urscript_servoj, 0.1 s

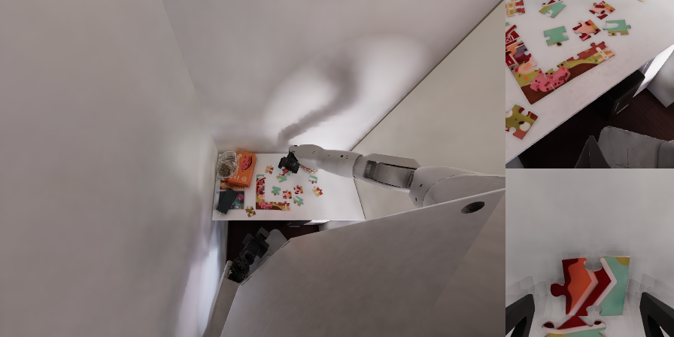R joints -5 -45 36 67 -127 -17 -50, 405 -448 25, 2 0 -100, -87 -49 -1, 74. L joints -17 34 -49 -109 -7 18 21, 201 -66 181, 20 -75 -63, -97 -25 -1, 0. Torso joints -36. Base. Head -38 65. Camera 183 7 983, 34 -27 -90, -62 -79 0
servoj([-0.0837, -0.7861, 0.6357, 1.1726, -2.2121, -0.2890, -0.8778]) # right
rq_move(45) # right
servoj([-0.2950, 0.5957, -0.8548, -1.9003, -0.1147, 0.3219, 0.3700]) # left
rq_move(255) # left
set_torso([-0.036])
set_base([0.000, 0.000, 0.0000])
set_head([-0.6680, 1.1309])

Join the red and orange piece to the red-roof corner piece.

servoj([-0.0820, -0.7856, 0.6362, 1.1726, -2.2121, -0.2890, -0.8778]) # right
rq_move(43) # right
set_base([0.000, 0.000, 0.0001])
